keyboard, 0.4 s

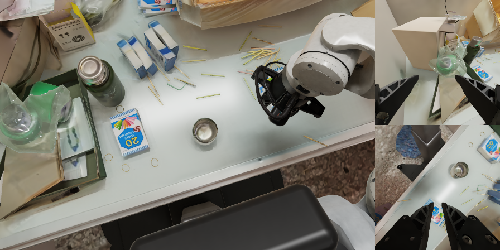R 183 728 173, -10 99 -10, -85 -4 53, 19. L -427 661 4, 4 59 80, 100 0 -5, 82. Camera 890, 0 98 18, 100 0 0

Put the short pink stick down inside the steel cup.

R> d21 f25 w27 i5 e2 l2
